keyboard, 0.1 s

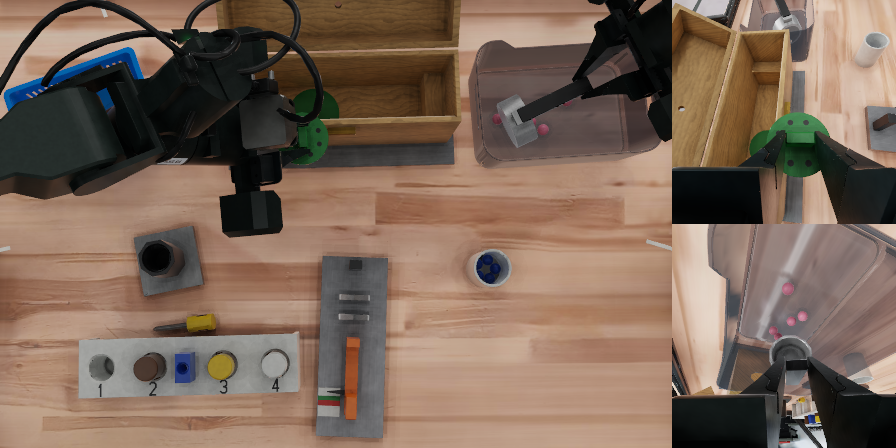R 266 760 231, -48 84 -24, 41 -2 -91, 16. L -40 714 162, 67 73 13, 9 10 -99, 22. Camera 858, 0 99 11, 100 0 0

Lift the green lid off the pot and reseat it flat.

R> a3 r4 s2 i2 l3 x16 L> x22
